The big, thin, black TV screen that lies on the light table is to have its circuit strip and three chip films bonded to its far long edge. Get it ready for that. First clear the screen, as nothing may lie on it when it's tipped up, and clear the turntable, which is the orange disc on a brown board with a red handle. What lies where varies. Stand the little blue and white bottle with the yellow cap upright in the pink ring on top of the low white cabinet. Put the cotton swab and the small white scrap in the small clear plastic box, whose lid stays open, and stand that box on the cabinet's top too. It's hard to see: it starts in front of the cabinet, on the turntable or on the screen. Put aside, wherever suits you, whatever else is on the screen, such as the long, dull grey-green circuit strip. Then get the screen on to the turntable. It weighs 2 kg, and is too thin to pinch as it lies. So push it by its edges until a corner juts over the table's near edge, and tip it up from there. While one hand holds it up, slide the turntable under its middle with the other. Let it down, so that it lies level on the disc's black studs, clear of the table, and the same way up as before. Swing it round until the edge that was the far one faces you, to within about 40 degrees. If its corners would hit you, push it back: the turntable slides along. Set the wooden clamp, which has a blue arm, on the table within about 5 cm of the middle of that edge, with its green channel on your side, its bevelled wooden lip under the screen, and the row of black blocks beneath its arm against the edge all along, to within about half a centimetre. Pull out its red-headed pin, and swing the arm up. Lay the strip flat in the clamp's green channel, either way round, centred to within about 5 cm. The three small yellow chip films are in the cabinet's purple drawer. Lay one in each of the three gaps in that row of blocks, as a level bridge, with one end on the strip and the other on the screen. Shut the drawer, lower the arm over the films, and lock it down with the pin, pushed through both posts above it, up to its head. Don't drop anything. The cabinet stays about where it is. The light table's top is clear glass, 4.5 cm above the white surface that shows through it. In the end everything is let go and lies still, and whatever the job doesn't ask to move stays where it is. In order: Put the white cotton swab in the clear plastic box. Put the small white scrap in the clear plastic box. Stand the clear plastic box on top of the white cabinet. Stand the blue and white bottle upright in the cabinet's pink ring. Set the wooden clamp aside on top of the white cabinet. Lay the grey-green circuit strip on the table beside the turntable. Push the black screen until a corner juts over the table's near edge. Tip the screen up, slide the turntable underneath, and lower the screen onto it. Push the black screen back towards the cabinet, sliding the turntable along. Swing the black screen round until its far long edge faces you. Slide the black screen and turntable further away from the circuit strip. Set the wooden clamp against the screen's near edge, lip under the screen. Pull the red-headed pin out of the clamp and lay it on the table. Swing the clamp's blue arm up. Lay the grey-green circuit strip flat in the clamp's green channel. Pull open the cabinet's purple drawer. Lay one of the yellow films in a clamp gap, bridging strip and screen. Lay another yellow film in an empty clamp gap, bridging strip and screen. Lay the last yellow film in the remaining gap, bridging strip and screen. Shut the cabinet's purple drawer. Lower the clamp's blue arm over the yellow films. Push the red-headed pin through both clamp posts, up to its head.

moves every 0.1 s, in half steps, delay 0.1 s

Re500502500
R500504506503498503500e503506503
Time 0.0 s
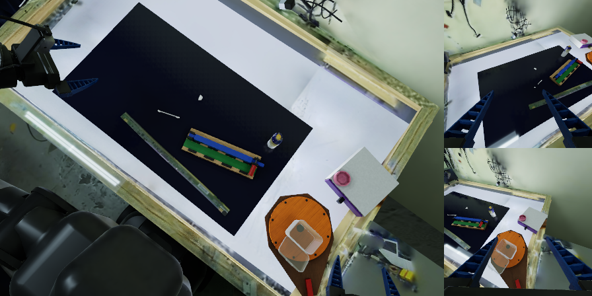C578 R582667220522555580597499474101e536672128 L421669341572557540548501412101e343671276

R500508511506496506500e503512506
R500510517509496508500e504518510
R497514523511494511500e506524514
R495516531513492513500e509528517
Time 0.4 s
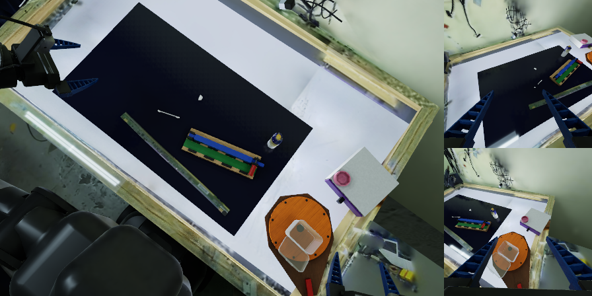C578 R582669222517553583597504477101e536674130 L421669341572557540548501412101e343671276

R493518538516490515500e511532523
R489520548517488517500e513536530
R486522557518486521500e516540535
R481522565520484523500e517540542
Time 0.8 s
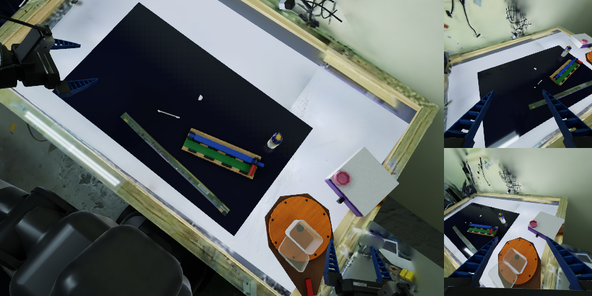C578 R580673231505545589597517485101e539681135 L421669341572557540548501412101e343671276

R476522575520482523500e517542548
R469520585520480523500e520542556
R459518595520478523500e519540564
R448516604520474523500e519538572
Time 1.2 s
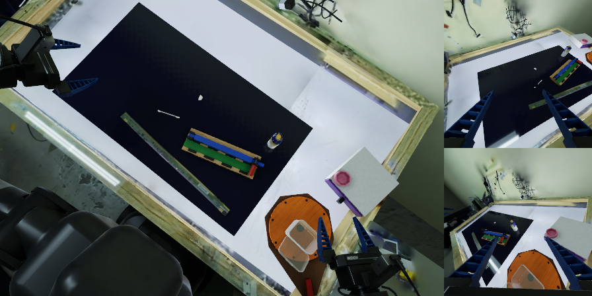C578 R574678246487532594594534502101e542689145 L421669341572557540548501412101e343671276

R437512609520472523500e519534578
R426508615518470521500e517530585
R410506619516468521500e516524592
R396504622513468518500e513518598
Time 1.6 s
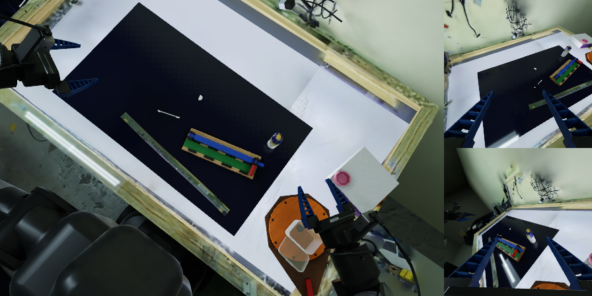C578 R561681269464515592585546525101e546695161 L421669341572557540548501412101e343671276

R383502621510466516500e510510603
R370500617507464513500e508500606
R359498611504464507500e503492607
R348502603503464503500e499484609
